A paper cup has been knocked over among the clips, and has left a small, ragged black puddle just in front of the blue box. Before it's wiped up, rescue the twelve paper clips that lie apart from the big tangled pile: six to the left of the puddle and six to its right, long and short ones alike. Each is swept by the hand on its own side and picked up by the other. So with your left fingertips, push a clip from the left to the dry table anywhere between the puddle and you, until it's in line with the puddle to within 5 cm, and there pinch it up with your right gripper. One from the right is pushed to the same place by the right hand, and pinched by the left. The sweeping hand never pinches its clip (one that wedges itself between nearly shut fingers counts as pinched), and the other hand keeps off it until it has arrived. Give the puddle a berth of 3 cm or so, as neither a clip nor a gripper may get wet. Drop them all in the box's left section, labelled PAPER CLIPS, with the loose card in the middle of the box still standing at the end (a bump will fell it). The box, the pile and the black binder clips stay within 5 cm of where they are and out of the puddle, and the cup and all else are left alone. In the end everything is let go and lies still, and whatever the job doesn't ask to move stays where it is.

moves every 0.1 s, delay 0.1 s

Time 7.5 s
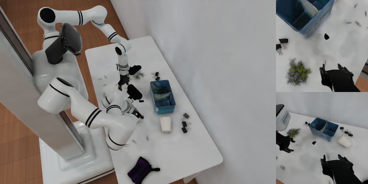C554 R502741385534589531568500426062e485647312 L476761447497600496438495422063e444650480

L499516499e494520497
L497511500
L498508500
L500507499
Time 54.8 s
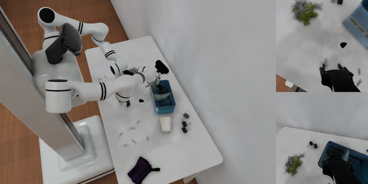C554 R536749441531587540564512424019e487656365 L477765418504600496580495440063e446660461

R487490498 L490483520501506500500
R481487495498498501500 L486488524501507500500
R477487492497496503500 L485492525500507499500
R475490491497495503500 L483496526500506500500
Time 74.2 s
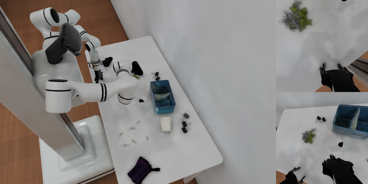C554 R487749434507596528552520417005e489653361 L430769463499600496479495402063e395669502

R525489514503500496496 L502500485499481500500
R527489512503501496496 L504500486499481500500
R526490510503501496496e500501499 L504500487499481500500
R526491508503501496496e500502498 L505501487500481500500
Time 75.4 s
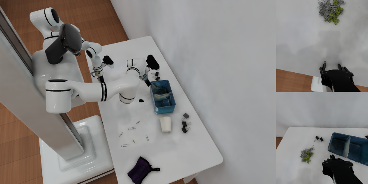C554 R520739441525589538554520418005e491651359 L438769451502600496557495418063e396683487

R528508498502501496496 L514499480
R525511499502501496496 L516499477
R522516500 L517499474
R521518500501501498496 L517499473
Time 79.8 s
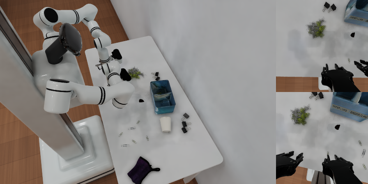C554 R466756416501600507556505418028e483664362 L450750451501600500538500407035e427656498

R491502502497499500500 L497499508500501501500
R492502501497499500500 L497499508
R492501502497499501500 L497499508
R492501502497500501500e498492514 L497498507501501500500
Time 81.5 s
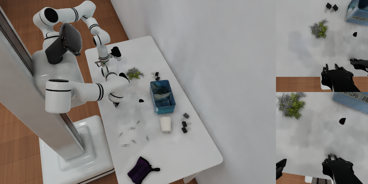C554 R463770417500600500554500416020e478667371 L449749456500600501535501406035e425654501

R500502502500500500493
R499503500500500500493
R499502500500500500491
R499502499500500500494
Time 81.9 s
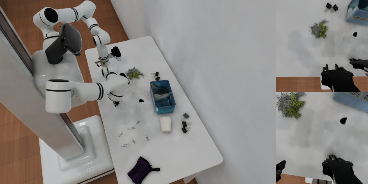C554 R463770418500600500554500416013e478666372 L449749456500600501535501406035e425654501

R499502499500500500489
R499501500500500500493
hold
hold
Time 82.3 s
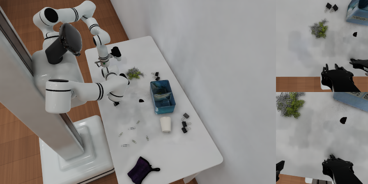C554 R462771417500600500554500416005e478666371 L449749456500600501535501406035e425654501

hold
R500496501
R500491500
R500482500
R500475500e511482502
R501477501e511481503
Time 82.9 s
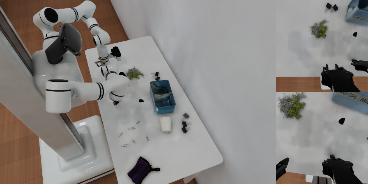C554 R462765417500600500553500415005e479664371 L449749456500600501535501406035e425654501

R503481501
R502490499
R501496500
hold
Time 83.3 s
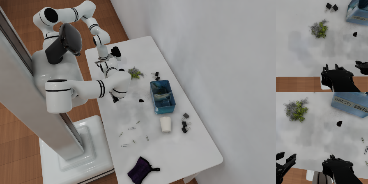C554 R462761417500600500554500416005e482659372 L449749456500600501535501406035e425654501

hold
R505497503503500500496
R510494507505500500496
R519491512508500499496
R523489515510500499496
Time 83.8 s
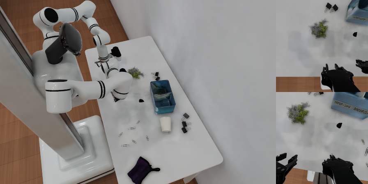C554 R465759419500600505554504416005e484659369 L449749456500600501535501406035e425654501

R526489515510500498496
R526489515509501498496
R528488517508501497496
R530486518508500496496
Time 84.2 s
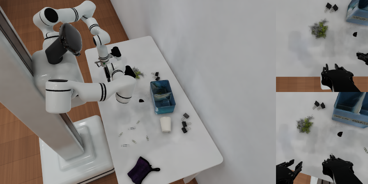C554 R475754427503598519554515417005e488656363 L449749456500600501535501406035e425654501

R532486518508500496496
R523490512505501497496
R521492510504501497496
R522490514504500497496
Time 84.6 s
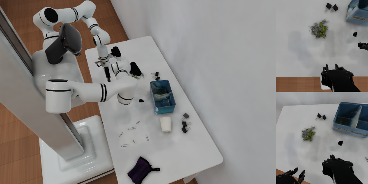C554 R484750432507596527555519419005e489654361 L449749456500600501535501406035e425654501

R527488515504501496496
R527488514504501496496
R527489512503501496496e500500500
R528489511503501496496e500500500
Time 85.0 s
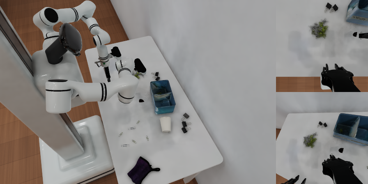C554 R494746438512594532556520420005e490653361 L449749456500600501535501406035e425654501

R528492507502501496496
R528491505502501496496
R530490504503501496496
R530491502503501496496
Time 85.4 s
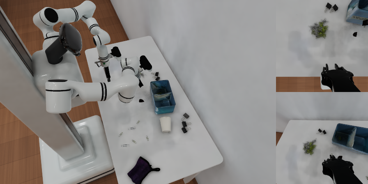C554 R505742441517592535557520420005e490652361 L449749456500600501535501406035e425654501

R531493499502502496496
R531494497502502496496
R531497497502501496496
R531501497502501496496
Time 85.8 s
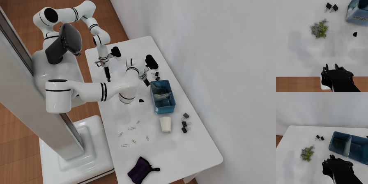C554 R518740441523590538557518420005e491651359 L449749456500600501535501406035e425654501

R530506497502502496496
R528510499502502496496
R525515500501501497496
R524518500501500497496
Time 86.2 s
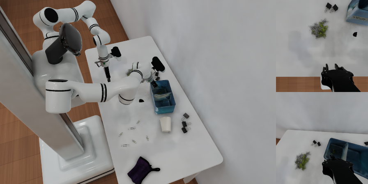C554 R530743440529587539557517420005e490653360 L449749456500600501535501406035e425654501

R518517501e490515511
R513516502
R505511501500501501530
R500504501500501501530
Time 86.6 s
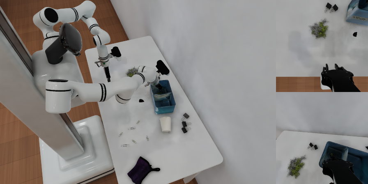C554 R536748440531587540558516420008e487657363 L449749456500600501535501406035e425654501

R499499503501500501523
R500500502501500500506
hold
hold
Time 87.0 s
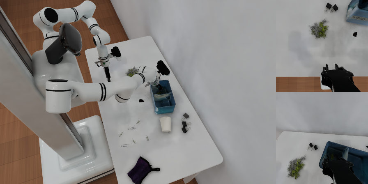C554 R537748441531586540557517420033e486658364 L449749456500600501535501406035e425654501

hold
R494496499500500501529
R488491497500500501529
R485486493499500502519
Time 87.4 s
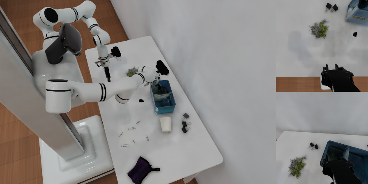C554 R534748441530587540556518419050e487657363 L449749456500600501535501406035e425654501

R483484489498500503505
R482485485498501504500
R481488482499501504500
R482491479499501504500
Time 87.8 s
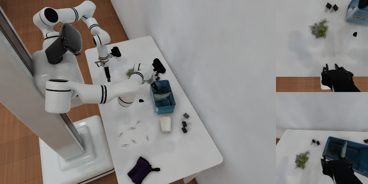C554 R525742436524589539554520419061e491653355 L449749456500600501535501406035e425654501

R483493478498501504500
R484495477498501504500
R483496477499501504500
R483498475499502505500
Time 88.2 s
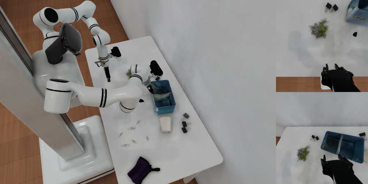C554 R517739428519591537552522418061e492651347 L449749456500600501535501406035e425654501

R484499474498502505500
R485500474498502504500
R485500475498501504500e497503479
R485501474498501505500e496504479
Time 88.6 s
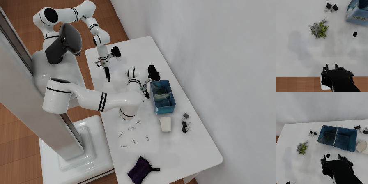C554 R511739420515593534550523416061e493651340 L449749456500600501535501406035e425654501

R485502474498502505500
R484502474498502504500
R485501475498502504500
R483502471497502505500
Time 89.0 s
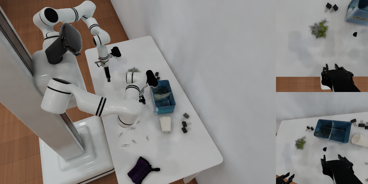C554 R504740409509595531547524415061e491651331 L449749456500600501535501406035e425654501

R482502468496502505500
R480502466495502505500
R487502477497502503500
R489502480497501503500
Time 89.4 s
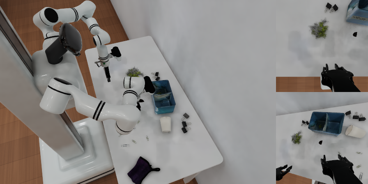C554 R498741398504596526544522413061e490650325 L449749456500600501535501406035e425654501

R488501479496501503500
R483502471494502504500
R480502468493502504500e494501487
R479503466492502504500e494502487
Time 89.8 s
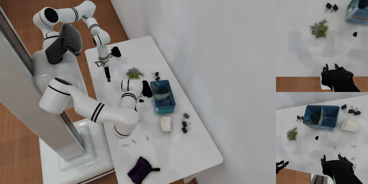C554 R491742387499598519541518410061e489649321 L449749456500600501535501406035e425654501

R487502479495502502500
R490501482496502502500
R488501480494501502500
R491501484495501501500
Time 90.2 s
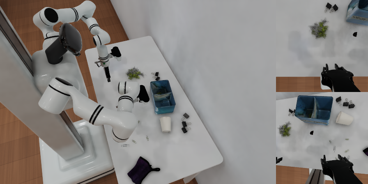C554 R485742378496599511538512408061e488649318 L449749456500600501535501406035e425654501

R492500488496501501500
R492500486495501501500
R492501485495501501500
R494500490497500500500
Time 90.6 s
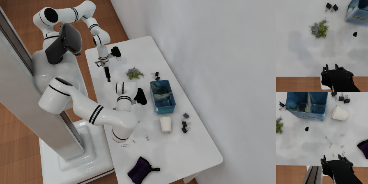C554 R482743373494600505537507407061e488649318 L449749456500600501535501406035e425654501

R496500492497500500500
R496500492497501500500
R496500493497501500500
R496501493497500500500
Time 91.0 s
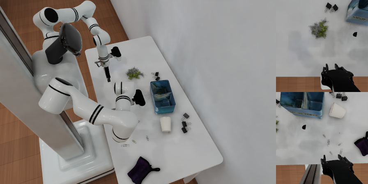C554 R480743370494600501536503407061e488648318 L449749456500600501535501406035e425654501

R497501494497500500500
R496500494
R498500497
R500500498
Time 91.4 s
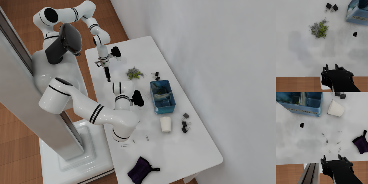C554 R478743368494600498536501407061e488649319 L449749456500600501535501406035e425654501

hold
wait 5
R501501501499499500500e501501503
R504504505500496501500e502502507
R509507513502492501500e503504510
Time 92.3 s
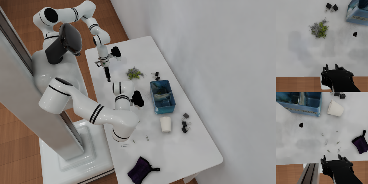C554 R479744368494600497538500408061e489649320 L449749456500600501535501406035e425654501

R513510519503490501500e504505514
R515513523503487500500e505507519
R517515526503485500500e505508522
R519516527503484500500e505508523
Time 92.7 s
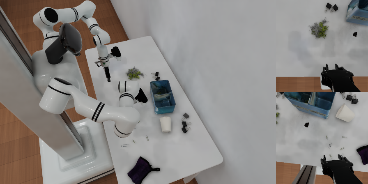C554 R486749376494600500555503417061e490651325 L449749456500600501535501406035e425654501

R520515526503484499500e504507523
R519514524503485499500e503506522
R518513522503486499500e502506520
R516512519502488499500e501505518
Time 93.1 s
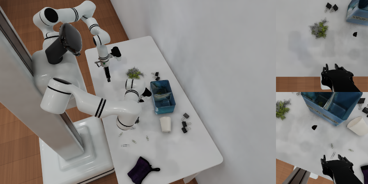C554 R494754385495600502573505432061e491653333 L449749456500600501535501406035e425654501

R511509514501491499500e501504515
R506505510501495499500e500502509
R501502505e500501504
R500500503
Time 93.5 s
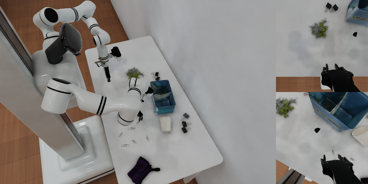C554 R497757388496600503578505438061e491655337 L449749456500600501535501406035e425654501

hold
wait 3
R499507501
R499513501
R498518500
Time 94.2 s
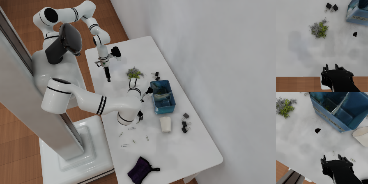C554 R497758389496600503579505438061e491655338 L449749456500600501535501406035e425654501

R499517500
R499514500
R499511500
R499507500
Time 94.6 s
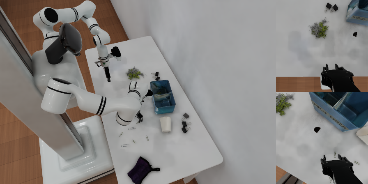C554 R497765389496600503579505438061e489659339 L449749456500600501535501406035e425654501

R499507500
R500507500
R500508499
R500508499
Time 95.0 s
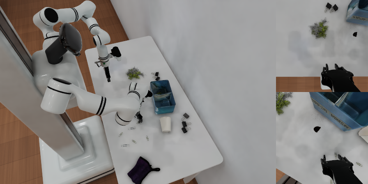C554 R497767389496600503579505438061e489660340 L449749456500600501535501406035e425654501

R500506499
R499504500
R500502500
hold
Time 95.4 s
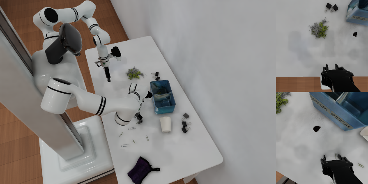C554 R497769389496600503579505438061e488661341 L449749456500600501535501406035e425654501

hold
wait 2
R497501501500502500500
R495501504500503500500
R492500510500509500500
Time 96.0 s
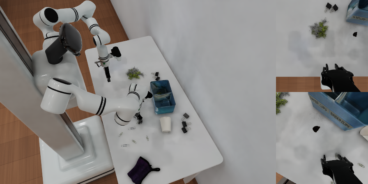C554 R496769389497600503577505436061e488662341 L449749456500600501535501406035e425654501

R491500513500514500500
R488499517500509500500
R485499520500503500500
R481499523
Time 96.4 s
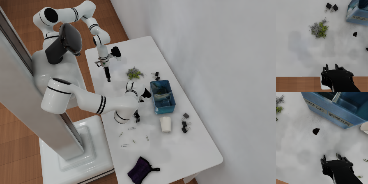C554 R493769394497600503567504426061e487663344 L449749456500600501535501406035e425654501

R480499524
R479499524
R479499524
R480500522
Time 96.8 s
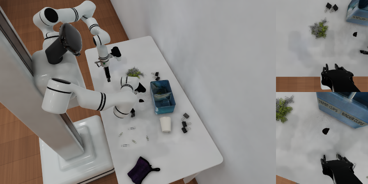C554 R485769403497600504567505426061e486665351 L449749456500600501535501406035e425654501

R480500522
R482499520
R483499519
R486500517
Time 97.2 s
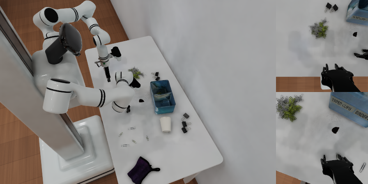C554 R478769411497600503567504426061e483666359 L449749456500600501535501406035e425654501

R487500516
R488499514
R489499513
R490499512
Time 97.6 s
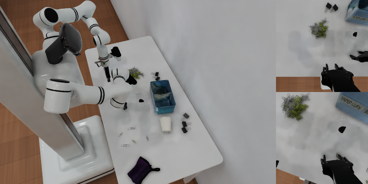C554 R473769416497600503567504426061e481667365 L449749456500600501535501406035e425654501

R491499511e499494512
R492499510e500493511
R494499510
R495499507 L502500497500499500492
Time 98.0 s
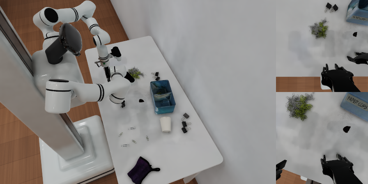C554 R470769420497600503567504426061e479666369 L449749456500600501535501406035e425654500

R494499505 L504501494500498500492
R498495502 L507503486499497500495
R501491500 L510504480499496500500
R504483494501503501500e514485493 L512505475500495500500
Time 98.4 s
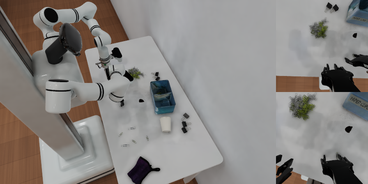C554 R468768421497600503568504426061e479665370 L450750453500600500539501408028e427655498

R505478490501504500500e517481489 L513505473500494500500
R511479484500506499500 L513505472499495500500
R513482480500508499500 L512505473500495500500
R514487475500509500500 L512505473500494500500
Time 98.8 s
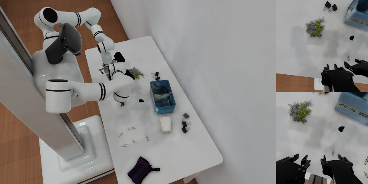C554 R471760416497600504561505421061e485659364 L456752442499600501549501413028e434659489

R515491474500509500500 L513505472499495500500
R515495473500510500500 L513505473500495500500
R515497473500510500500 L512505473500494500500
R515498473500509500500 L511505472500494499500
